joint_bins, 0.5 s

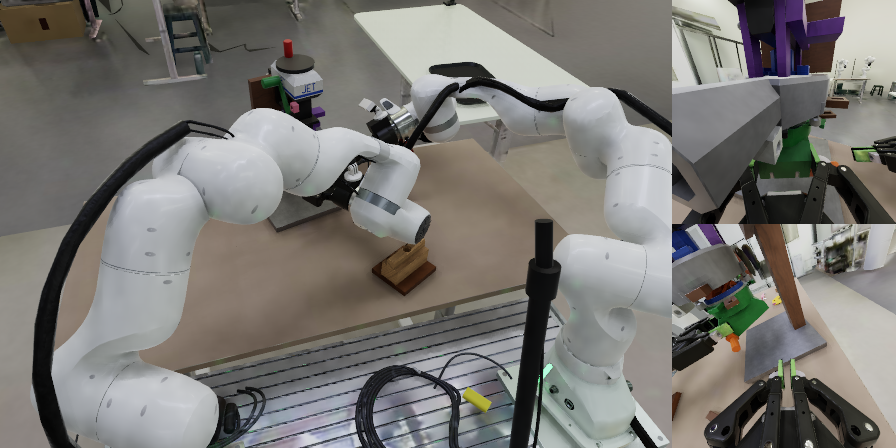R joints 143 -68 -116 -87 14 131 -80, 682 -101 67, -8 92 -39, 95 -6 -31, 12. L joints -35 36 -27 -103 99 84 -137, 567 19 123, 86 50 -9, 50 -86 1, 73. Camera -397 231 834, 72 -21 -66, -28 -96 0

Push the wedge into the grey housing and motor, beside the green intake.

128 128 128 128 128 128 128 38 124 137 128 143 123 116 132 96
